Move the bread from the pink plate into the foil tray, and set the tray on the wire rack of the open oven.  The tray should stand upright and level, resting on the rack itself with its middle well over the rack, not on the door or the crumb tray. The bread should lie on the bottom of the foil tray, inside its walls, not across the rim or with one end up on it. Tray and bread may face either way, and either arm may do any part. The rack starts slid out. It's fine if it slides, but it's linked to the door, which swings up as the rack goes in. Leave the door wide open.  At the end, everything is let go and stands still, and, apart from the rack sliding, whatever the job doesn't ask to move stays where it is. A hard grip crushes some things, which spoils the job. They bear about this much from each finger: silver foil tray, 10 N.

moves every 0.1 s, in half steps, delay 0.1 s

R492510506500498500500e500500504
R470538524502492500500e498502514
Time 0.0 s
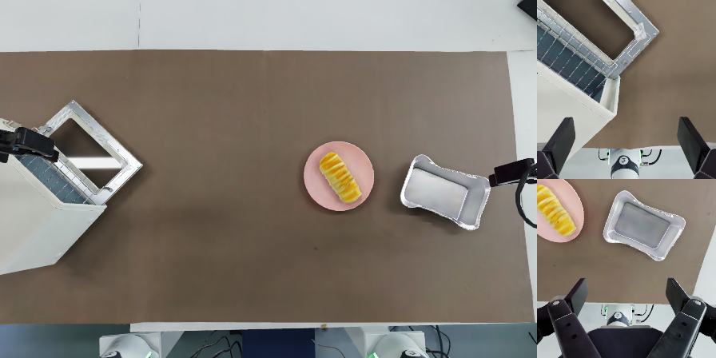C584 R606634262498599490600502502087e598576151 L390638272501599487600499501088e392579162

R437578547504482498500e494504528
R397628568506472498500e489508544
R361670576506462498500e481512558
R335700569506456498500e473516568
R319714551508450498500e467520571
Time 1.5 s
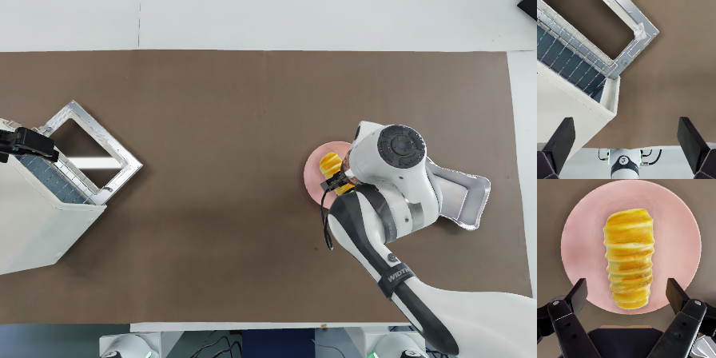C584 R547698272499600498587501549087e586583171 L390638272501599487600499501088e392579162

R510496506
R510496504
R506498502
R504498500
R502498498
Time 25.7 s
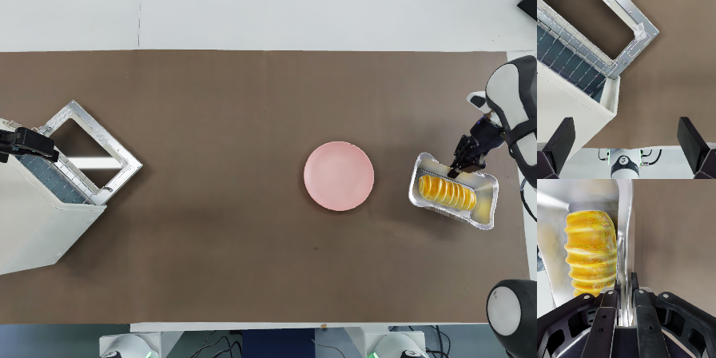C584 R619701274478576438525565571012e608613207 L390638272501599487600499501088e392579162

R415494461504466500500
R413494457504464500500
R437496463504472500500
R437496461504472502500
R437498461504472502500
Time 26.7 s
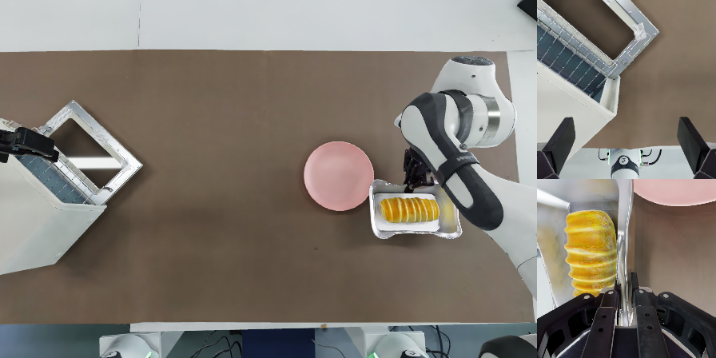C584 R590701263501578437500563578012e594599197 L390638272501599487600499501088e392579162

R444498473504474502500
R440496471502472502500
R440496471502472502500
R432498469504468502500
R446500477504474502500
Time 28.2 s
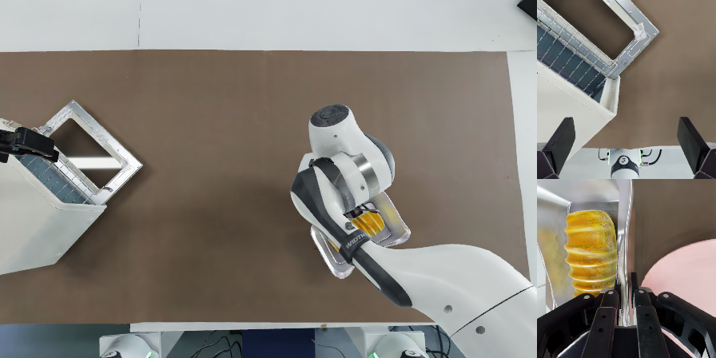C584 R548701247530582450459558571012e579592186 L390638272501599487600499501088e392579162

R430498477502468504500
R444500483500474504500
R440500481500474504500
R438500483500472504500
R428500481500468504500
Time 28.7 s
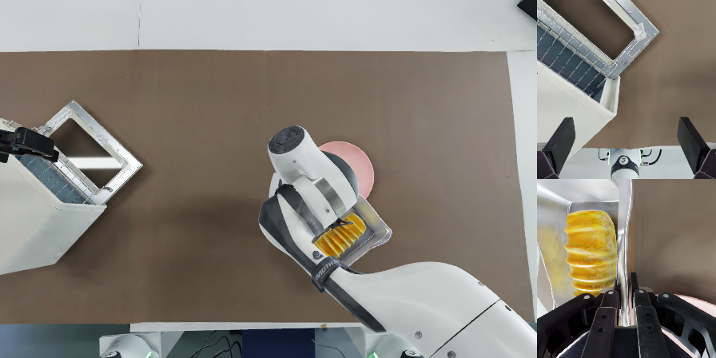C584 R535700241536583457447556564012e575592183 L390638272501599487600499501088e392579162

R440500487500474502500
R434502487500474502500
R430502489500472502500
R418502489500470504500
R432504495498476504500
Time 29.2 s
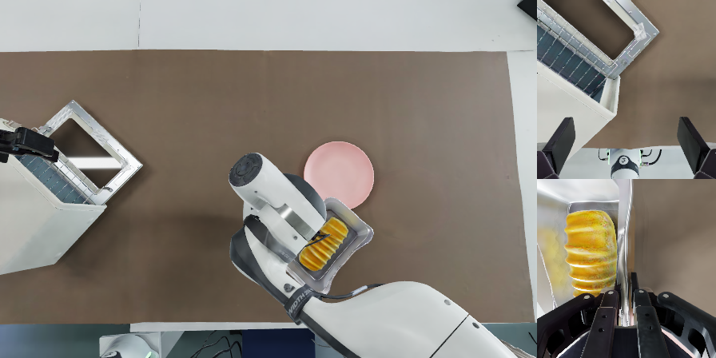C584 R521700235543584467435554554012e570592181 L390638272501599487600499501088e392579162

R426506495498476504500
R420510497496474502500
R410512495496470502500
R422514499496476502500
R420514497494474502500
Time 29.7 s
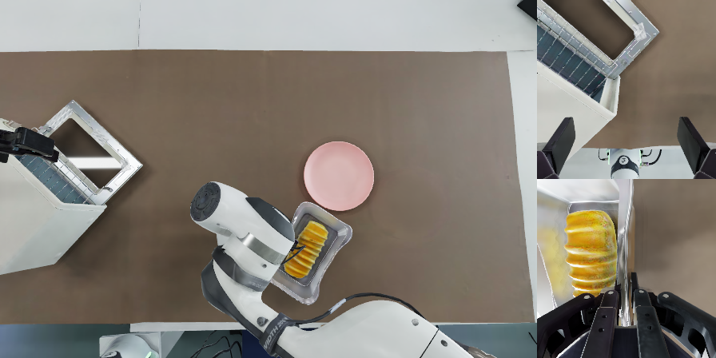C584 R508699230546586477426551543012e565593179 L390638272501599487600499501088e392579162

R418514495494472500500
R410512493494470500500
R424510495494476500500
R422512493494476498500
R420514493494474498500
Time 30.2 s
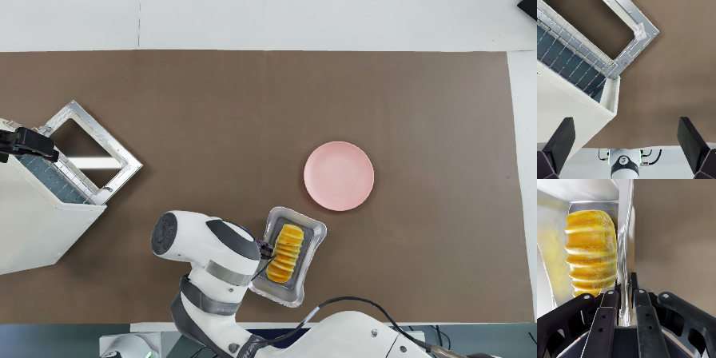C584 R495699226547587485419549531012e559596179 L390638272501599487600499501088e392579162

R416516491494472498500
R426518493494478498500
R440532497492484498500
R456540505492490496500
R468546508492494496500
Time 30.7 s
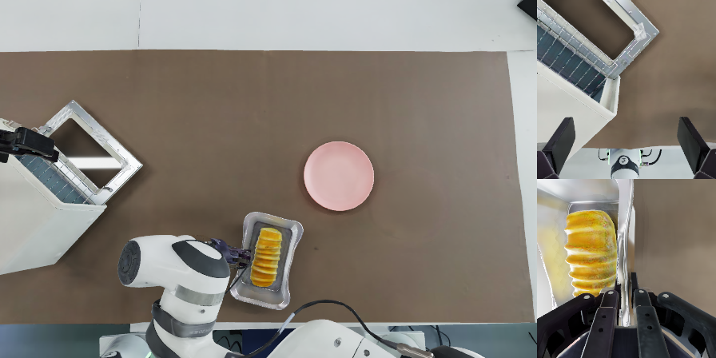C584 R482701221547588492414548519012e553601179 L390638272501599487600499501088e392579162

R472546510494496496500
R474542510494498496500
R474536510
R474534510
R476532510
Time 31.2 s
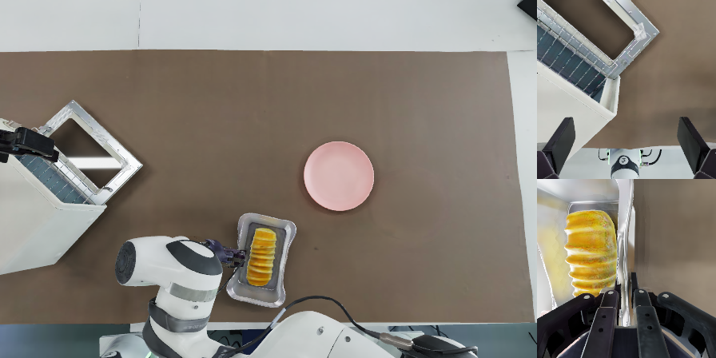C584 R480706220548587492414549517012e550604181 L390638272501599487600499501088e392579162

R476532510496498498500
R476532510
R480528510
R482524512
R486520514
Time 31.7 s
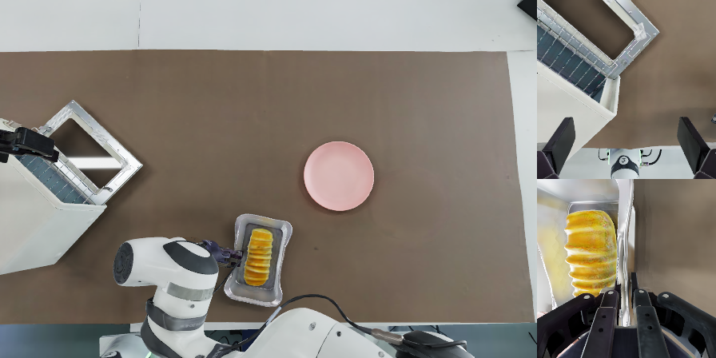C584 R478708220548587492414549515012e548606181 L390638272501599487600499501088e392579162

R488518514
R488518514
R488518514
R490516514
R492510512
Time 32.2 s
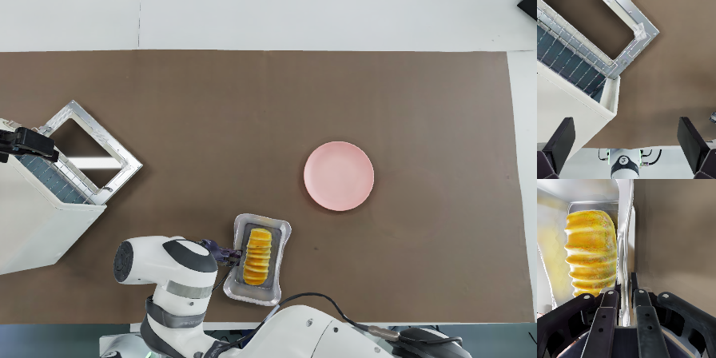C584 R477710220548587492414549515012e547608182 L390638272501599487600499501088e392579162

R494500510
R496494506
R498490504
R500492500
R504494498
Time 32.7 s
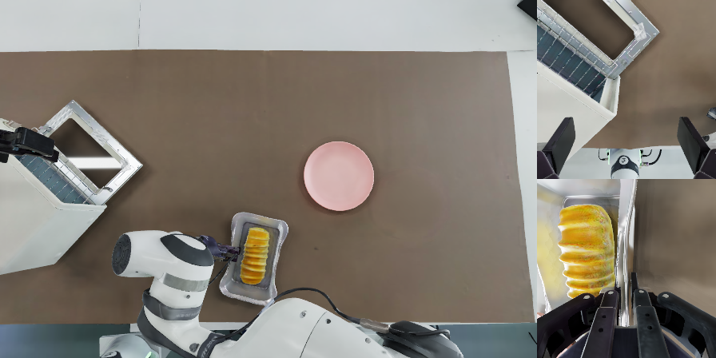C584 R476711222549587491415550515012e545611183 L390638272501599487600499501088e392579162

R506496498
R506496498
R506496498
R506496498
R504496498
R504496498
R504496498
R504496498
R504498498
R504498498
R504500498
R504500496
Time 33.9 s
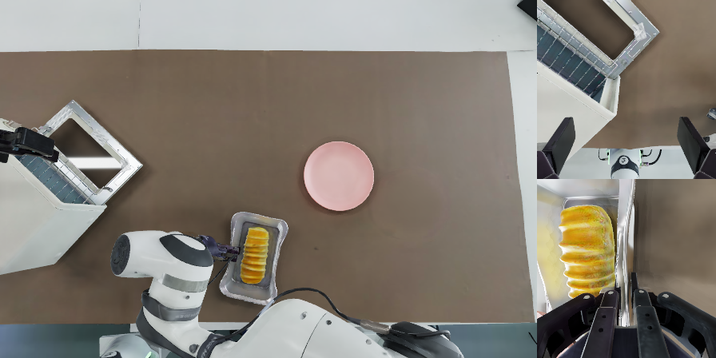C584 R476711222549587491415550515012e545610183 L390638272501599487600499501088e392579162

R504500498
hold
hold
hold
hold
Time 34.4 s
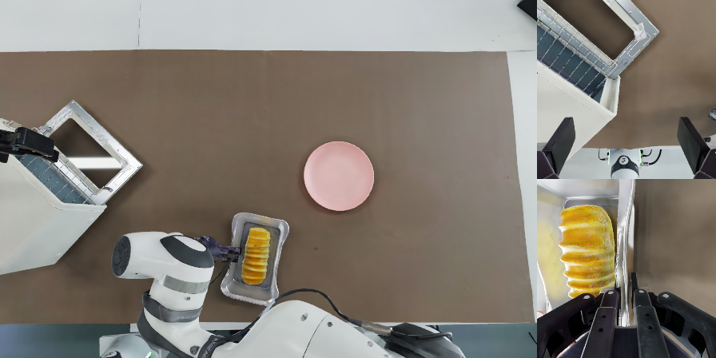C584 R476710222550586491415550515012e546610182 L390638272501599487600499501088e392579162

hold
R498502500500500502513 L500500500500500500460
R498502500500500502513 L500500500500500500460
R498502500500500502513 L500500500500500500460
L500500500500500500460
L500500500500500500470
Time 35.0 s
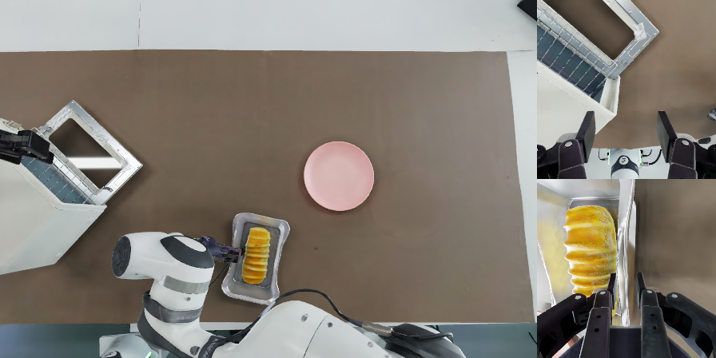C584 R476710222549587492415550515025e546610182 L390638272501599487600499501052e392579162

L500500500500500500479
L500500500500500500489
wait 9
R484474500
R468448502
R464440505
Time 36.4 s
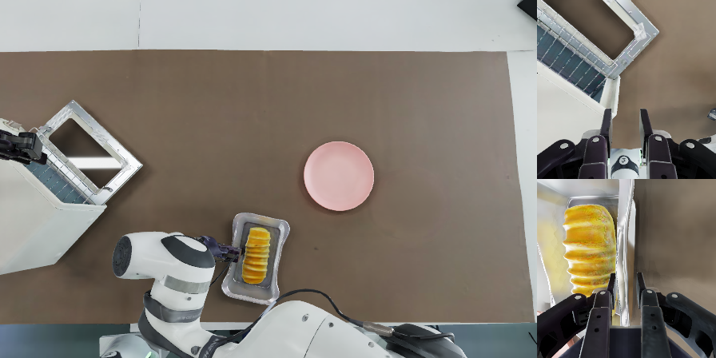C584 R476709222549587492414549515025e546609182 L390638272501599487600499501026e392579162

R470420506500502498500
R480412508498504498500
R488418508498506498500
R520440508498510498500
R552464505498512498500
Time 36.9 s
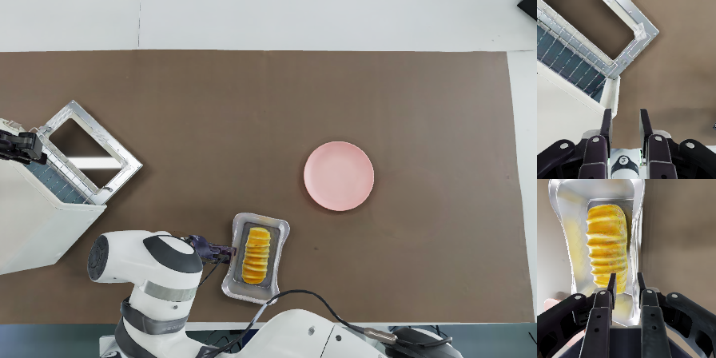C584 R473695224548587492414549516025e547608181 L390638272501599487600499501026e392579162

R580482505498516498500
R574492503498514496500
R582496501500514498500
R586496499502516498500
R594496497502516500500
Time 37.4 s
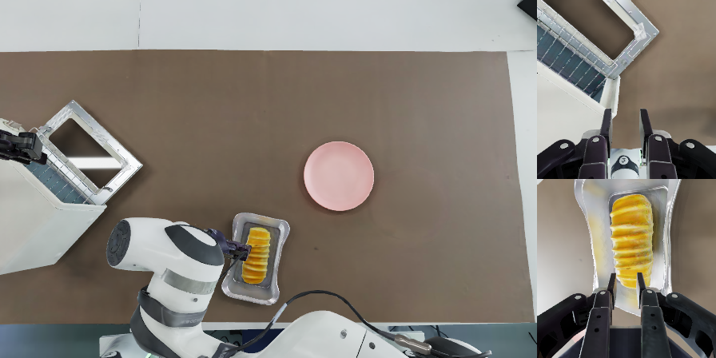C584 R484692226548587487416550521025e553602181 L390638272501599487600499501026e392579162

R576496497502514500500
R580494497502516500500 L524512488500502502500
R584494497502516500500 L548524475502502504500
R594494499502518500500 L569536465502504506500
R574494501504514500500 L560532467504502506500
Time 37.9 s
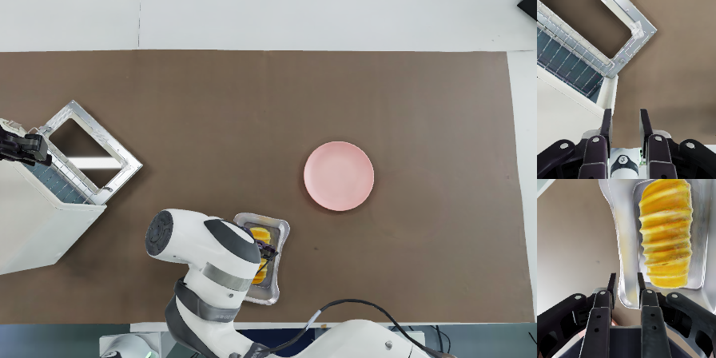C584 R501692226547586482418550528025e563593177 L394641271501599486600499500026e392579161

R576492501504514500500 L559532461506502508500
R578492501502514500500 L555532457506502508500
R586492501502516500500 L561536451508502510500
R570492503500514502500 L547530457508502510500
R572492503500514502500 L551532457508502510500
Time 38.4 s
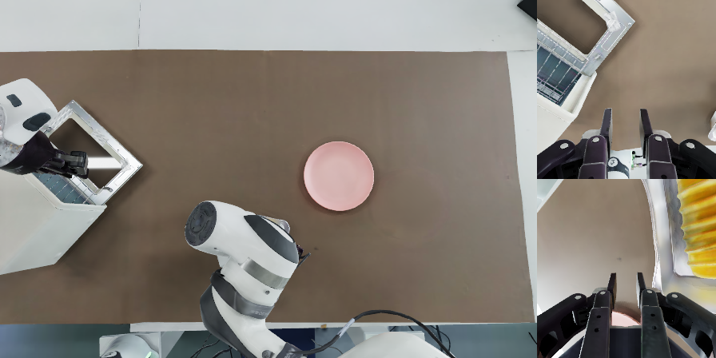C584 R514691227547586479421551535025e570587172 L407646266499599486600500498026e394578156

R576490503502514504500 L553534455508502512500
R584490503502514502500 L559538455508502512500
R568490503502510504500 L547532461508502510500
R570488503500512504500 L549532461508502510500
R572488503500512504500 L551534461508502510500
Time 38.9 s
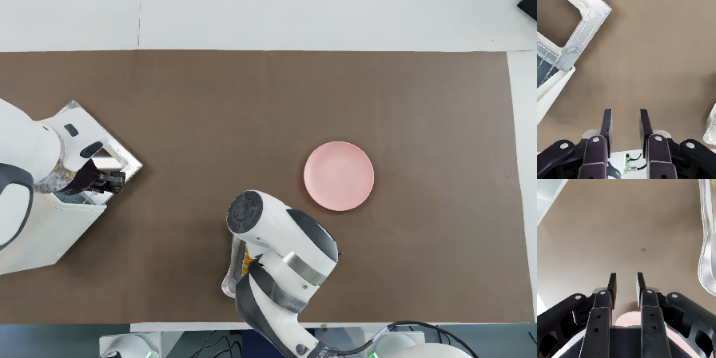C584 R529691228545586476425551542025e577583167 L419653259496599488600504496026e395577151

R582488505500514502500 L559536457508502512500
R566490505502512502500 L545530465508502510500
R568490505502512504500 L549530463510502510500
R570490503502512504500 L549532463510504510500
R580488505502514504500 L557536459510504512500
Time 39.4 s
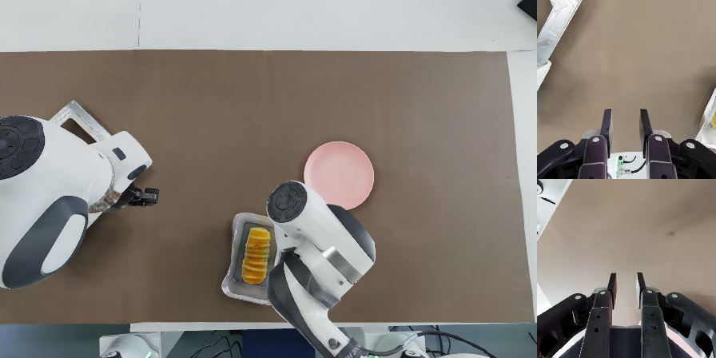C584 R545690228543586472429551548025e582580162 L431660252492599489600507494026e397576148

R564488505502510504500 L545528465510502510500
R566488505502512504500 L549530465510502510500
R568488505502512504500 L551530465510502510500
R578488507500514504500 L557534463510504510500
R562488507500510504500 L546528469510504508500
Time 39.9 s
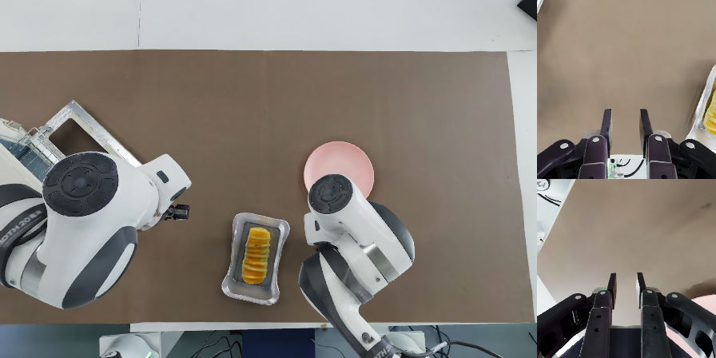C584 R559689229540586468433551554025e587578157 L444666245488599491599511492026e398576146

R566488509502512504500 L550530469510504508500
R568488509502512504500 L552534471510502508500
R578486511502514502500 L560538467510502510500
R564486509502510502500 L550532475508502510500
R568486511504510502500 L556536475508504510500
